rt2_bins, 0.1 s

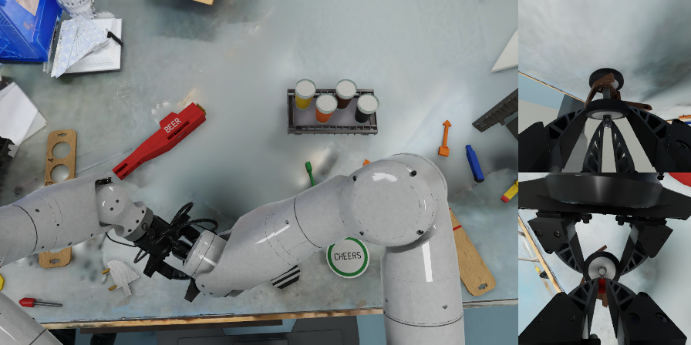R 247 116 83, 12 22 -97, 86 -52 -1, 9. L 262 139 63, -39 -58 -71, 84 -54 -1, 64. Camera 120 6 1026, 34 -2 -94, -5 -100 0

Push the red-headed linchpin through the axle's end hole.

0 129 129 128 128 128 128 255 128 128 128 128 128 128 190
